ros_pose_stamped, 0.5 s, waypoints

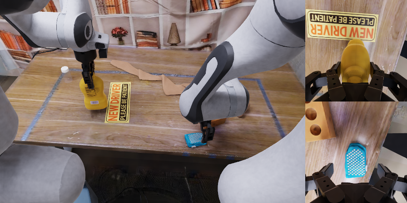R 353 -171 64, 1 0 -100, -97 -25 -1, 85. L 488 259 174, 1 0 -100, -99 -15 -1, 54. Camera -177 -2 731, 71 2 -70, 5 -100 3
right_pose: {position: {x: 0.3531, y: -0.1708, z: 0.0639}, orientation: {x: -0.792, y: 0.611, z: -0.004, w: 0.002}}
right_gripper: {position: 0.0846}
left_pose: {position: {x: 0.4877, y: 0.2586, z: 0.1742}, orientation: {x: -0.759, y: 0.651, z: -0.004, w: 0.002}}
left_gripper: {position: 0.0539}

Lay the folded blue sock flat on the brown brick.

right_pose: {position: {x: 0.3527, y: -0.1705, z: 0.0572}, orientation: {x: -0.795, y: 0.607, z: -0.003, w: 0.002}}
right_gripper: {position: 0.0796}
left_pose: {position: {x: 0.4875, y: 0.2518, z: 0.1772}, orientation: {x: -0.759, y: 0.651, z: -0.001, w: 0.000}}
left_gripper: {position: 0.0139}
